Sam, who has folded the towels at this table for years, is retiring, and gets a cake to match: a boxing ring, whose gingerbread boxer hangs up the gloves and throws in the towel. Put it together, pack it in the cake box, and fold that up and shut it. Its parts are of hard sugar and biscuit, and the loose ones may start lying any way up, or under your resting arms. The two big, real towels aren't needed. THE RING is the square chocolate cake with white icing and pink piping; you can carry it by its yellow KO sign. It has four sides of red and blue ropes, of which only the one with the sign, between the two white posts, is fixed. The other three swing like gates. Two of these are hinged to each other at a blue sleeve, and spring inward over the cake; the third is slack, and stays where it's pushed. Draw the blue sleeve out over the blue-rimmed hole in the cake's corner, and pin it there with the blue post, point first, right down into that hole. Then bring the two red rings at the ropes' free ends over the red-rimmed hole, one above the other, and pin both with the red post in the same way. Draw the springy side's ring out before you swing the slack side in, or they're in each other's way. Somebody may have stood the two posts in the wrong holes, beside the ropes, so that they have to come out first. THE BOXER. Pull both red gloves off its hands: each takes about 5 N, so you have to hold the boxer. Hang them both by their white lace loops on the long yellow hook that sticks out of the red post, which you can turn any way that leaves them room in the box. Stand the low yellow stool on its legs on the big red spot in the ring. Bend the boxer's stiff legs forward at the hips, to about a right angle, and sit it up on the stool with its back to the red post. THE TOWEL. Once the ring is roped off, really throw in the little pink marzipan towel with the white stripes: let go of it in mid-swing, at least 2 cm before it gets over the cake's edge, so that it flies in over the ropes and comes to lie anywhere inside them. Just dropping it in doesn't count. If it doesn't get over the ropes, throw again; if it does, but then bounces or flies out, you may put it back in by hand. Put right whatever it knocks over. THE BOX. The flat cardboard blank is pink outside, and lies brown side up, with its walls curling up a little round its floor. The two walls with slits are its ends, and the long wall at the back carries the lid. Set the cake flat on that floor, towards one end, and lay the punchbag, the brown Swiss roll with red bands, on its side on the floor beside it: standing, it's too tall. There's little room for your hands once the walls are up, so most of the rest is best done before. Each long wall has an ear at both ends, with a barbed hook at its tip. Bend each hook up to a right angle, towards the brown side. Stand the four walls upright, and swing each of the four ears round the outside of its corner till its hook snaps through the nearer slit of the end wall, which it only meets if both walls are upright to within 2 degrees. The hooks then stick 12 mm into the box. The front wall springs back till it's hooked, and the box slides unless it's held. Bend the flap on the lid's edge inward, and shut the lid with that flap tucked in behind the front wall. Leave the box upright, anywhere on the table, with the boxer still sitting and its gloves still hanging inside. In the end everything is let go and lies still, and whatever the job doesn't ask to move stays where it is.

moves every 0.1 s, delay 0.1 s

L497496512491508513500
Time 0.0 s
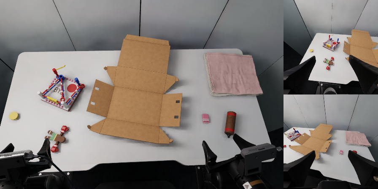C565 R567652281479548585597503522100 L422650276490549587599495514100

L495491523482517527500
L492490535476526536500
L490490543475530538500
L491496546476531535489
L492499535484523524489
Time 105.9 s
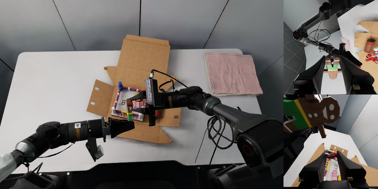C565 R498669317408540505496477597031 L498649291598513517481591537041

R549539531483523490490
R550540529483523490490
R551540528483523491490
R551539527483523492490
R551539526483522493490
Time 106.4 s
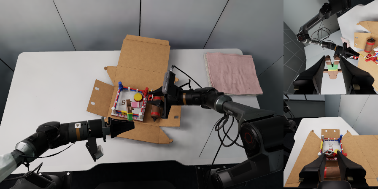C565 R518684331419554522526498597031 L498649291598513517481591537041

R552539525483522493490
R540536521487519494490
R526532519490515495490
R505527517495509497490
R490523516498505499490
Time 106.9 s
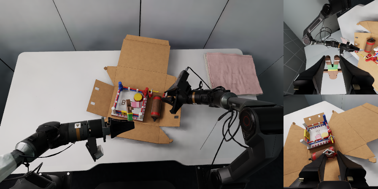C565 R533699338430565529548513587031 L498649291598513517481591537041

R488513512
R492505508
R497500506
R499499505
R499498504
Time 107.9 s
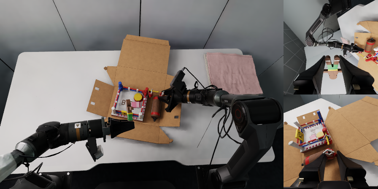C565 R530703341431566530550512586031 L498649291598513517481591537041

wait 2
R498501501
R496502502
R495503503
R495504504
R497503503
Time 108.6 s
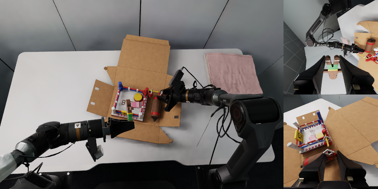C565 R528703342431566530550512586031 L498649291598513517481591537041

R499501502
R497501501
R494501502
R495501501
R494501501
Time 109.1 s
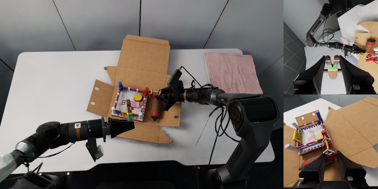C565 R526704343431566530549512586031 L498649291598513517481591537041

R494502502
R493503503
R493503503
R493503504
R494503505
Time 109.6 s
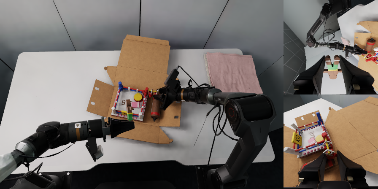C565 R523704344431565530549512586031 L498649291598513517481591537041

R497503507
R499503508
R500503506
R501502502
hold
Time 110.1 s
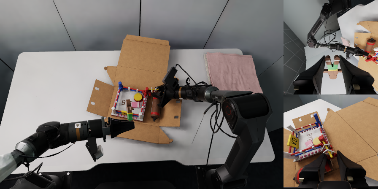C565 R522705346431565531550512586031 L498649291598513517481591537041

R501501498
hold
hold
hold
hold
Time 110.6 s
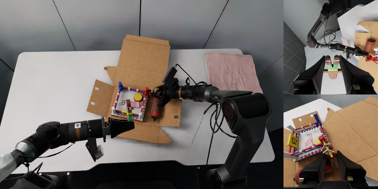C565 R522705346431566531550512586031 L498649291598513517481591537041

hold
hold
hold
R500500500500500500514
R500500500500500500514
R500500500500500500509
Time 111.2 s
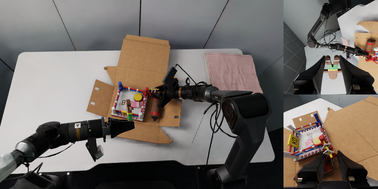C565 R522705346431566530550512586043 L498649291598513517481591537041

hold
hold
hold
R508492496
R517484491
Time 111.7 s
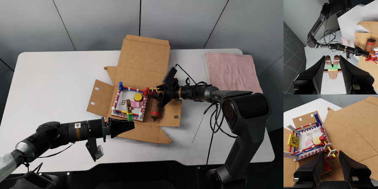C565 R523705346431566530550512586043 L498649291598513517481591537041

R524478488
R526475485
R516483488
R507491492
R502496495
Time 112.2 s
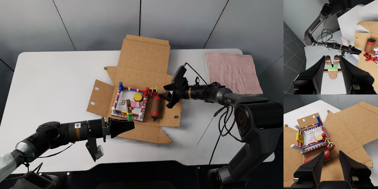C565 R531698343432566531550511586043 L498649291598513517481591537041

R500497496
R500497497
R500497497
R500498497
R500499498
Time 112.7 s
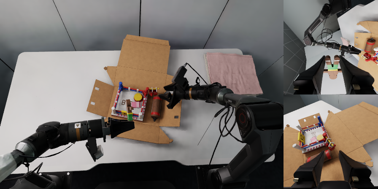C565 R531697342431566530550512586043 L498649291598513517481591537041

hold
hold
hold
R500503503500500500481
R501506505500500500481
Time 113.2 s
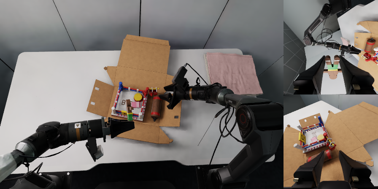C565 R531697342431566530549512586034 L498649291598513517481591537041

R501509508501500500474
R500512510501500500483
R499513511501500500485
R498514511501500500494
R498515510
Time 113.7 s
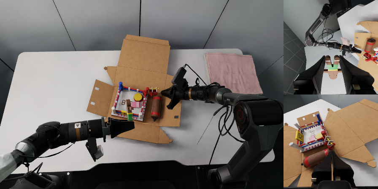C565 R531702343431566530549512586000 L498649291598513517481591537041

R498516509
R497516507
R497516506
R497511503
R497506500
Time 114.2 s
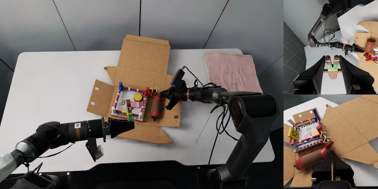C565 R531707345431566530549512586000 L498649291598513517481591537041

R497503498
R497504495
R496504493
R496503493
R496502495
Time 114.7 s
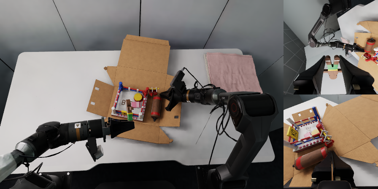C565 R531708343431566531550512586000 L498649291598513517481591537041

R497500497
R497500498
R497501498
R499495503
R501489507
R502483511
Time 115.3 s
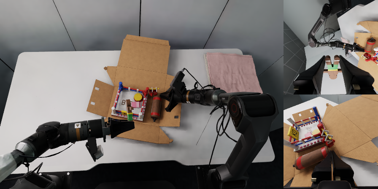C565 R530707343431566530550512586000 L498649291598513517481591537041

R503479515
R502477517
R501477517
R498479515
R496482512
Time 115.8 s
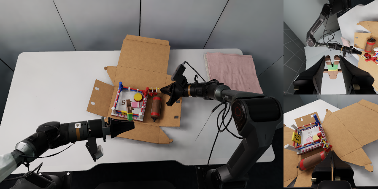C565 R531699347431566530549512586000 L498649291598513517481591537041

R493487509
R492490506
R490492505
R494494505
R497495506
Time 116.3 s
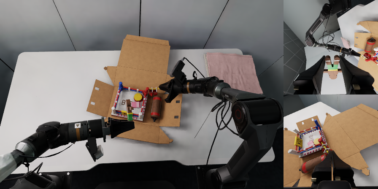C565 R528696348430566529549514586000 L498649291598513517481591537041

R499496507
R500497507
R500497506
R500497506
R500498505
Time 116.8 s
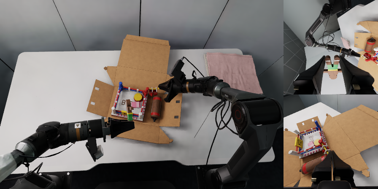C565 R528696349430565530549513586000 L498649291598513517481591537041

R500499503
hold
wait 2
R499500498
R499500496
R498500494
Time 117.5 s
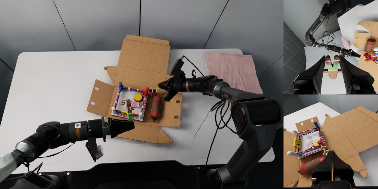C565 R528695350431566531549512586000 L498649291598513517481591537041

R498501492
R498503490
R499503489
R499503491
R500503494
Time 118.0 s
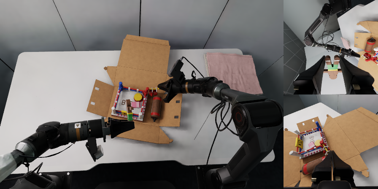C565 R527695348431565531549511586000 L498649291598513517481591537041

R505506496
R511509497
R512514495
R511518494
R506524491497501501500
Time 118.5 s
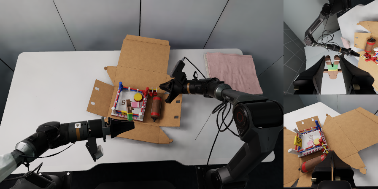C565 R530696348432566532549509587000 L498649291598513517481591537041

R502527489497500502500
R500527489497500502500
R500525489497500502500
R498522489497501502500
R497520489
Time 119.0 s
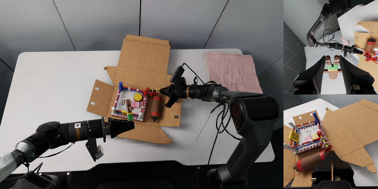C565 R530704346432566532549510586000 L498649291598513517481591537041

R497515489
R497510489
R497507488
R497506487
R497505487
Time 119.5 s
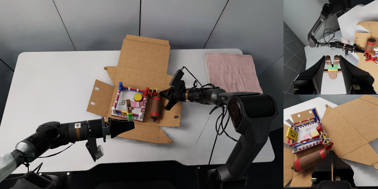C565 R530707344432566532550510586000 L498649291598513517481591537041

R497504488
R497503490
R498502491
R498502492
R498502492
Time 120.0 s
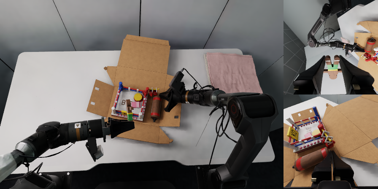C565 R530708343432566532551511585000 L498649291598513517481591537041

R501497494
R505491495
R508485496
R511482496
R512480494
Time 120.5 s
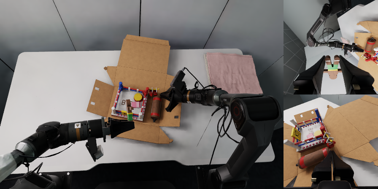C565 R531703342431566531550511586000 L498649291598513517481591537041

R512478491
R508485492
R504494493
R502500495
R502501496
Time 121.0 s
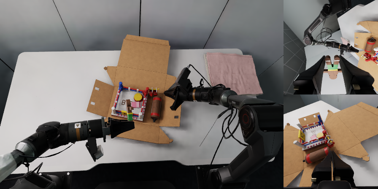C565 R534698341431565531550511586000 L498649291598513517481591537041

R502501497
R501501497
R501501497
R500500498
hold
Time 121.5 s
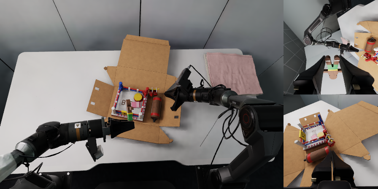C565 R534698340431565531550513586000 L498649291598513517481591537041

hold
hold
R493492491514488494500 L499501512486490497490
R486483482527476488500 L498503524471480494490
R480477477538467484514 L496507533460473491490
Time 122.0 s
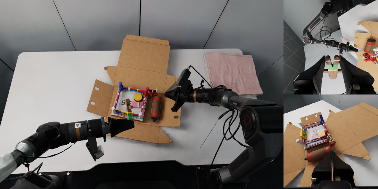C565 R533695337430565531541501591000 L497649294596512524482595524041

R478476476542465483506 L494508535456470489490
R479477476543466483506 L492509534455470488490
R480478476543467483500 L491511532455471486490
R481478475543467483513 L491512528455471485490
R482479475543467483510 L491512526456472483490
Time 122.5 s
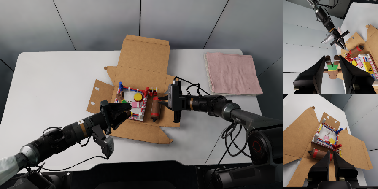C565 R524685326427560532488442581015 L494655307583521552502591459041

R482480475544468484515 L492513524456472482490
R482480475545468484510 L493513523457472481490
R483480475545469485514 L495515520457472480490
R483480475545469485510 L496517517457472480490
R484481474545470486515 L497518515456471479490
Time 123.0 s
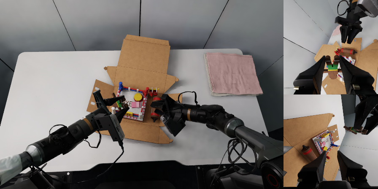C565 R517675314422554532449416516038 L490662316566537565546548426041

R484482474546470486511 L498519513456471478490
R490489483531481490505 L500519510458471478490
R495495494516491495500 L501518508460472478490
R499500500504499498500 L504517505458470477490
R500501502 L506517503455468474490
